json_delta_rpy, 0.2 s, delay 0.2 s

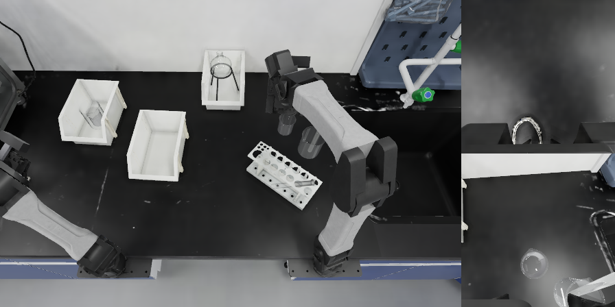R 405 -209 158, 59 -26 -77, -23 -96 15, 74. L 228 627 15, 30 -15 -94, -48 -88 -1, 24. Camera -141 -31 827, 52 0 -86, 0 -100 0

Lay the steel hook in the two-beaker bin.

{"left": {"position": {"x": -0.9, "y": -1.0, "z": 0.2}, "rotation": {"roll": 0.1, "pitch": 0.4, "yaw": 0.0}, "grip": 0.30}}
